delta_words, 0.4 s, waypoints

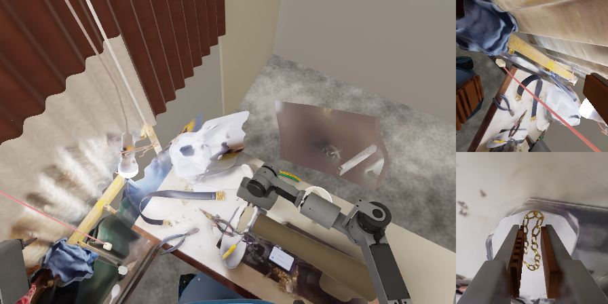R 71 1170 365, -16 98 -8, 91 12 -40, 11. L -521 836 129, 1 84 55, -10 -55 83, 68. Camera 1198, -1 89 45, 100 2 0

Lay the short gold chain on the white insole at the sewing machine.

R down 2 near 1 tipaway 0 close 2
